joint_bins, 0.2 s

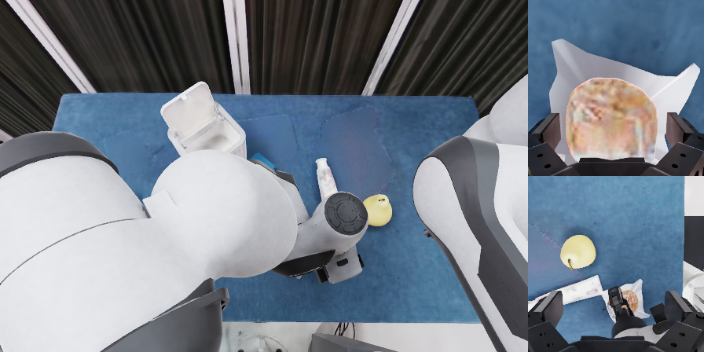R joints 1 -39 -1 -155 1 112 44, 318 -249 290, -7 2 -100, -100 -1 7, 85. L joints -32 19 -16 -146 17 163 46, 275 -100 15, -1 0 -100, -43 90 0, 85. Camera 123 14 864, 36 3 -93, 10 -100 0

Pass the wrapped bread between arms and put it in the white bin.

128 128 128 128 128 128 128 255 126 127 130 128 129 128 127 198
